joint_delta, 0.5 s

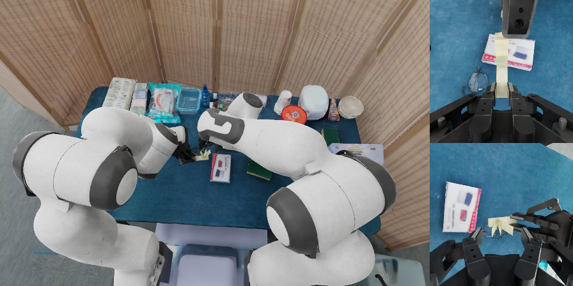R joints 18 -3 9 -144 39 143 120, 403 17 183, -5 40 -92, -18 90 40, 59. L joints -4 0 -10 -154 -70 149 84, 399 94 108, 9 -52 -85, -98 -18 1, 16. Camera -94 -31 1104, 49 3 -87, 7 -100 1

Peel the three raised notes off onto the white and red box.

R505516500510504507505501 L500500500500500500500484
